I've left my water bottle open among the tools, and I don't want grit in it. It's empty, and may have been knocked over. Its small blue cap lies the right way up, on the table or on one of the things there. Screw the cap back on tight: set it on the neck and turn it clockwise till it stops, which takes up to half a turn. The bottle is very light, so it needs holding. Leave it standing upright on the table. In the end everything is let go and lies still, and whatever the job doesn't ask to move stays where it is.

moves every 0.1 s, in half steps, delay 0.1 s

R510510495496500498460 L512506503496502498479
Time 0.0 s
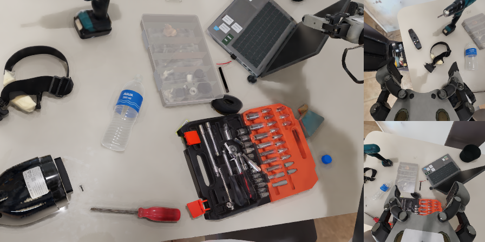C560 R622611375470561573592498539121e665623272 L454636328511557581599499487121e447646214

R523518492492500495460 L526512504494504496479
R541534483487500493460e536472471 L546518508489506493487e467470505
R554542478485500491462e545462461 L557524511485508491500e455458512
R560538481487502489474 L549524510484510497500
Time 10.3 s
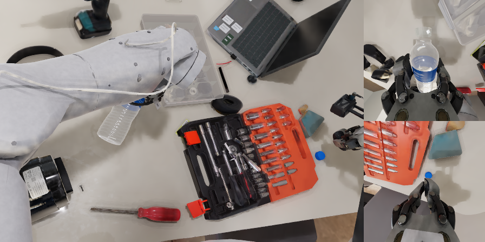C560 R685676327492599508578501562000e684600244 L539684344495599516592510463060e483598287

hold
R506510498498498498540
R512518497496496496540
R519536493493496491535
R519544491491494489515
R513542491491494493500
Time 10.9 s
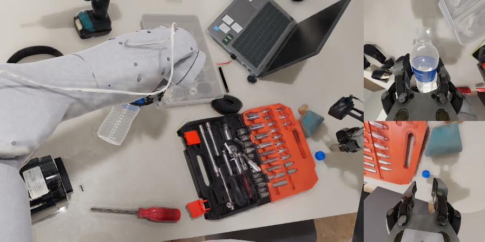C560 R689681326498600504576499564043e684602245 L539684344495599516592510463060e483598287

R509536493494496496500
R506530494
R502526494496498498500
R504524496
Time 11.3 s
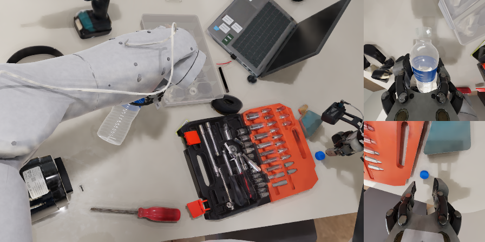C560 R691686325500600502575499566043e683605247 L539684344495599516592510463060e483598287

R502522496
R500516496498500500500
R500516496
R500520498
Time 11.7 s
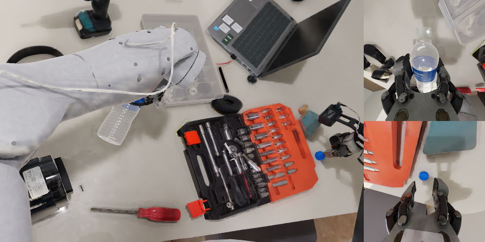C560 R691689325501600501575499566043e683606248 L539684344495599516592510463060e483598287

R498518498
R496512496
R498506498
R498504498
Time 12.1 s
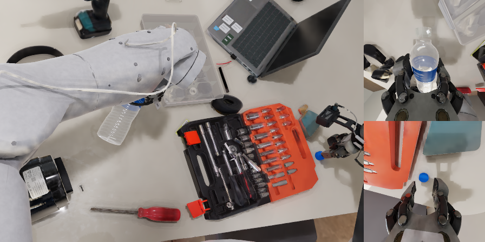C560 R691691325501600501575499566043e683607248 L539684344495599516592510463060e483598287

R500504498
R500504498
R498504498
hold
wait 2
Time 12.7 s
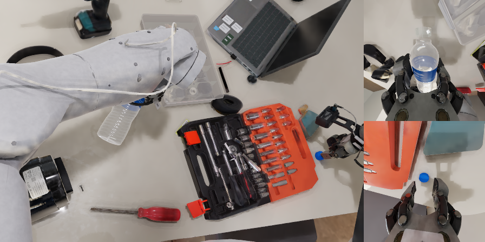C560 R691691325501600500575499566043e683607248 L539684344495599516592510463060e483598287

hold
R500506498
R500510498498498498500
R500518496
R498520496
R500518494
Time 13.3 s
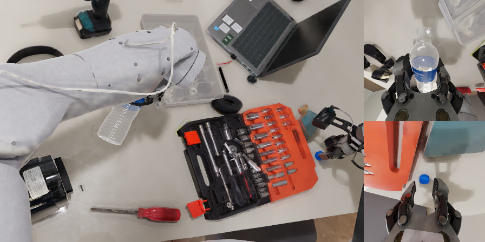C560 R691694324502600500574499567043e682608249 L539684344495599516592510463060e483598287

R502516496
R502516498
R500516498
R500510498
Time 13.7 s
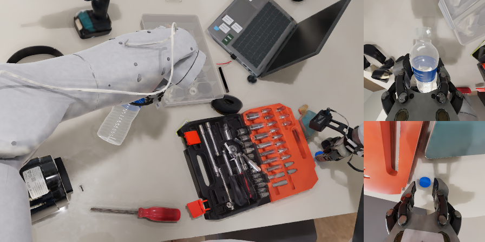C560 R691697324502600500574499567043e682609249 L539684344495599516592510463060e483598287

R502506498
R502506500
R502504500498500500460
R500502500498500500460
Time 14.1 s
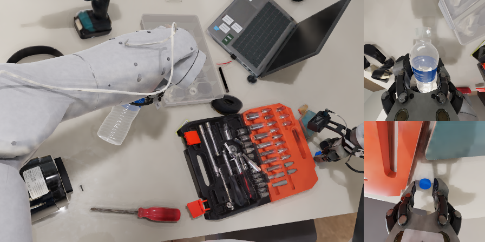C560 R691698324502600499574499567031e682610249 L539684344495599516592510463060e483598287

R502500500500500500469
R502500500502500500472
R502500500500500500472
R502500498500500500472
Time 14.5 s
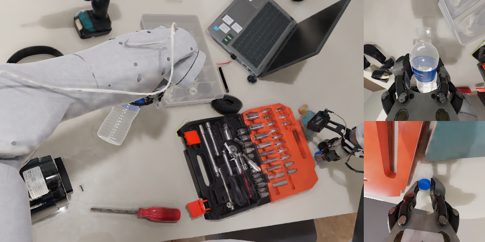C560 R691699324502600499574499567028e682610249 L539684344495599516592510463060e483598287

hold
hold
hold
hold
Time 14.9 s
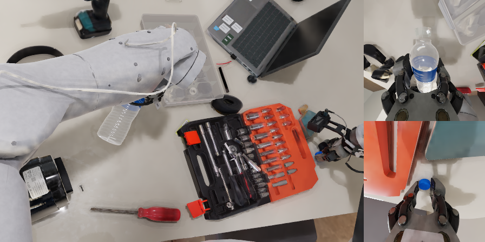C560 R691699324501600499574499567028e682609249 L539684344495599516592510463060e483598287

R498492500 L500492500
R496484502 L500482500
R487460511504496504490 L502466502504502500490
R476438522508490507490 L504456502506504500490
R468430528511488507490 L504460504510508501490
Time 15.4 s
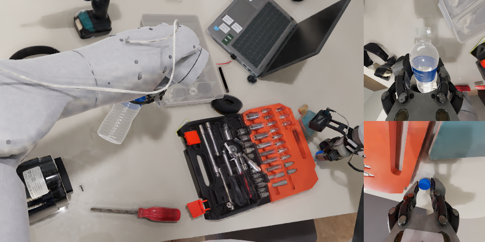C560 R688692325499600500572501570028e683607248 L539678343495598518592511462060e481595287

R460436529511488509490 L502468504514512503490
R458440529511486509490 L500474502516512503490
R453444530511486509490 L500480502518512503490
R448448528511486509490 L498484502518514505490
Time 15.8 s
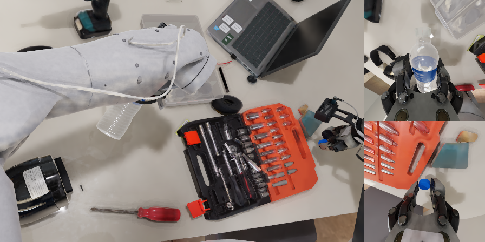C560 R679681329492599507565500576028e683604247 L539673344495596529588518457060e478591286

R443452530513486509490 L498486500518516505490
R464466519509490507490 L500492502512510503490
R460468519508490507490 L498492502512510503490
R448464522509488509490 L498488504516512503490
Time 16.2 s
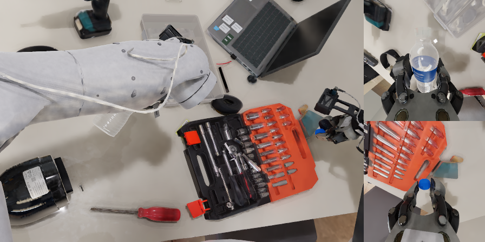C560 R671675333487598511559499581028e683604247 L539671344495592539584525452060e475589285

R434460529513486511490 L498488500518514505490
R456472521509492507490 L500492500512510503490
R452472518508490507490 L500492500512510503490
R440468521509488511490 L496488504518514505490
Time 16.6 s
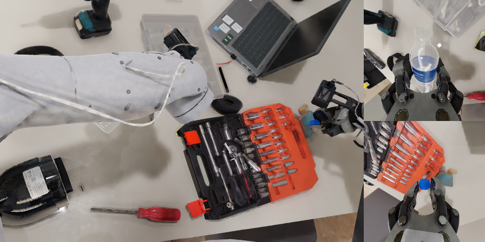C560 R660669337481597516553497585028e683604248 L539669345496587548579532448060e472587284

R430464525513486513490 L496488502520516506490
R455474516509490507490 L498492500512510503490
R453476514508490507490 L498492500512510503490
R440472517509488509490 L496488504516512503490
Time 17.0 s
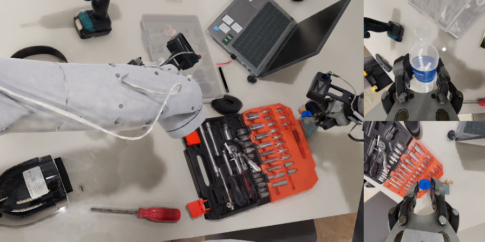C560 R650664340473594520547495588028e682606250 L538667345499581558573540445060e470585283

R428466520513484511490 L494490502518514505490
R451474516509490509490 L496494500512510503490
R451478514509490509490 L496494500512510503490
R439474515511488511490e497500512 L496488504518514503490
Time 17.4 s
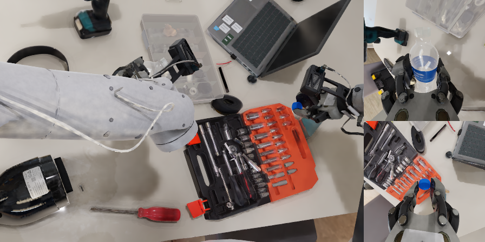C560 R639660343466591523540492591028e681607252 L537665345502575566568548444060e467584282

R427470514511486511490e495502516 L494490502518516505490e479506492
R453478510508490507490 L494494500512510505490e484510495
R449478510509490509490 L496498498510508503490
R439476509511488511490 L496492500516512503490
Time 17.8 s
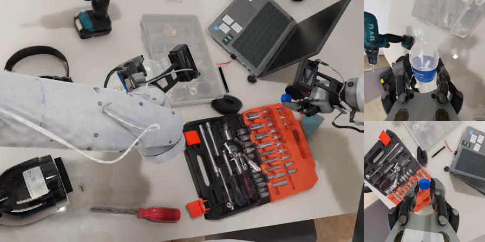C560 R627656344458587525533489594028e680609255 L536663346506568574561556444060e464584281

R425472510511486513490 L490494499518514503490
R451480508508490507490 L494496500512510503490
R447480506509490509490 L492496499512510503490
R435476507511488511490 L494492504516514503490e477514490
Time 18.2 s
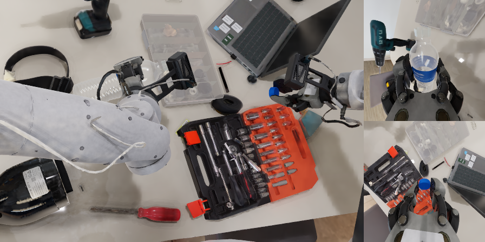C560 R616652346451583527526485595028e679611257 L535661346511559580556563446060e461584280

R423476504513484513490 L488494501518514505490e473518488
R450484504509490509490 L492500497510508503490
R450486500507490509490 L494500498510508503490
R436484499509488511490 L494494502516514503490
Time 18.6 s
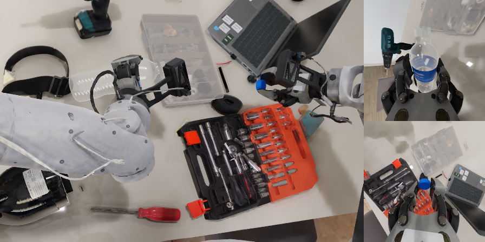C560 R604649346443577528520480596028e677614260 L533660347516551584550570448060e457586278

R422480498511486513490 L490494501518514505490e475516486
R448486498507490509490 L492498499512508505490e479520488
R448488498507490509490 L494500498510510503490
R436486497511488511490 L496492500516514503490
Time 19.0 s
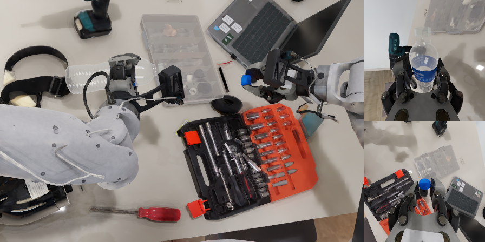C560 R592647346436572528514475596028e674617263 L532658347522542588543577452060e454588275

R422484492511484513490e484514519 L490496499516514505490
R448490494507490509490e491504513 L494498500510508503490e479520484
R450490496507490509490 L494496502510508503490e477526484
R436488495511488511490 L496494500512510501490
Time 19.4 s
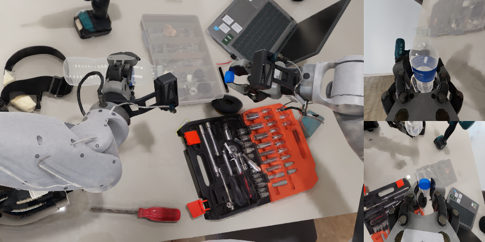C560 R580645345429565527508470595028e672620266 L531657347528535590537582457060e450590273

R423488490511486513490 L494494502514510503490
R446492492507490511490 L494498500508506503490
R446494492507490511490 L496500502506504502490e485520487
R436498493509488511490e480514519 L498496502506504502490e483524485
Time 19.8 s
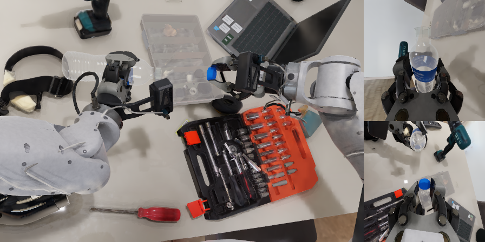C560 R568643344423558525503464593028e668624269 L530656347533529590533586461060e448592271

R425500488509486513490e476514520 L496500502504502500490
R450498494507490509490
R458498495507492509490
R460502497507492509490 Le491514491
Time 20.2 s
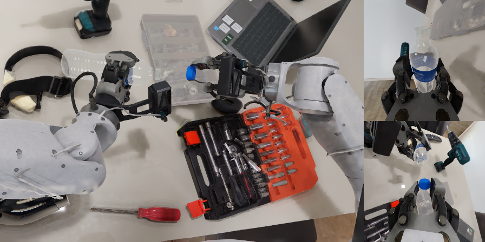C560 R557644342417551522498458591028e664627272 L530656347533528590533586462060e446594269

R458504493503492508490 Le491516489
R466504495504494506490e491498511
R472502496504496504490e497490512
R484500501504498502490
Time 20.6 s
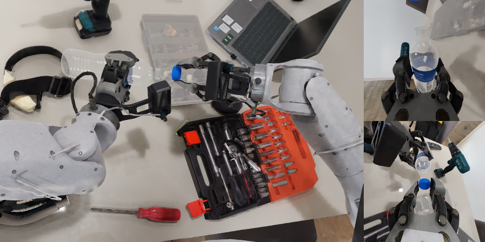C560 R550645340414547519496456590028e661629273 L530656347533527590533586462060e445596269

R488498501504498502490
R488498501 Le491514491
R486500499502498502490 Le491516489
R486500501502496504490
